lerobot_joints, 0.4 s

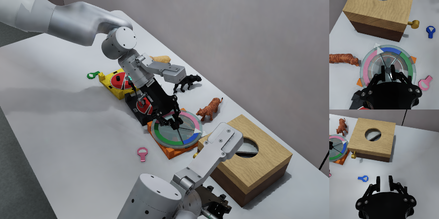R joints 68 83 -81 -118 98 31 -23, 474 -304 152, 68 18 -71, 25 -97 0, 21. L joints -81 16 112 -50 -75 15 -32, 583 -38 55, 25 -66 -71, -94 -35 0, 14. Camera 203 -529 717, 41 58 -70, 82 -57 0
{"right_j1.pos": 68.3, "right_j2.pos": 83.1, "right_j3.pos": -81.3, "right_j4.pos": -117.5, "right_j5.pos": 98.1, "right_j6.pos": 30.8, "right_j7.pos": -23.2, "right_grip.pos": 29, "left_j1.pos": -81.3, "left_j2.pos": 15.5, "left_j3.pos": 111.7, "left_j4.pos": -49.8, "left_j5.pos": -74.6, "left_j6.pos": 15.0, "left_j7.pos": -31.9, "left_grip.pos": 20}

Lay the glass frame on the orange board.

{"right_j1.pos": 68.3, "right_j2.pos": 83.1, "right_j3.pos": -81.3, "right_j4.pos": -117.5, "right_j5.pos": 98.1, "right_j6.pos": 30.8, "right_j7.pos": -23.2, "right_grip.pos": 31, "left_j1.pos": -80.7, "left_j2.pos": 15.2, "left_j3.pos": 111.9, "left_j4.pos": -48.9, "left_j5.pos": -74.4, "left_j6.pos": 14.5, "left_j7.pos": -32.1, "left_grip.pos": 0}
